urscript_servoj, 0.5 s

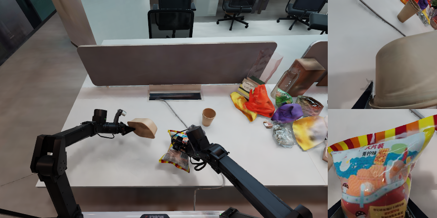R joints 31 70 53 -35 -2 51, 290 -134 150, 49 33 -81, -24 -84 -48, 64. L joints -5 112 72 -13 54 10, 434 124 88, 25 -84 -48, -63 -52 57, 7. Camera -56 -69 853, 64 2 -77, 0 -100 -3
servoj([0.5327, 1.2199, 0.9284, -0.6116, -0.0277, 0.8962]) # right
rq_move(69) # right
servoj([-0.0923, 1.9618, 1.2582, -0.2316, 0.9411, 0.1751]) # left
rq_move(235) # left

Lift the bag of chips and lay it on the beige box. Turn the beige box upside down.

servoj([0.5318, 1.2198, 0.9298, -0.6116, -0.0277, 0.8962]) # right
rq_move(82) # right
servoj([-0.0646, 2.2244, 1.3786, 0.2367, 1.2405, 0.5735]) # left
rq_move(246) # left
